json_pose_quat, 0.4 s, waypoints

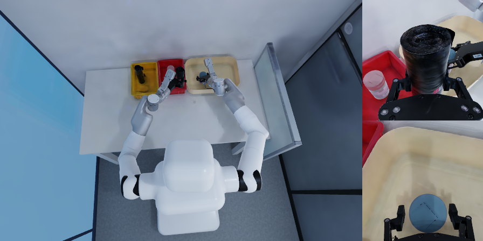R 688 -146 74, 71 23 -67, 31 -95 0, 66. L 609 13 208, 77 -58 -26, -61 -80 0, 39. Camera -33 37 1236, 34 -2 -94, -5 -100 0
{"right": {"position": [0.688, -0.146, 0.074], "rotation": [0.066, -0.902, -0.144, -0.402], "gripper": 0.066}, "left": {"position": [0.609, 0.013, 0.208], "rotation": [0.194, 0.751, -0.254, 0.578], "gripper": 0.039}}

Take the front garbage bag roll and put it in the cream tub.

{"right": {"position": [0.682, -0.147, 0.084], "rotation": [0.066, -0.902, -0.145, -0.401], "gripper": 0.070}, "left": {"gripper": 0.000}}
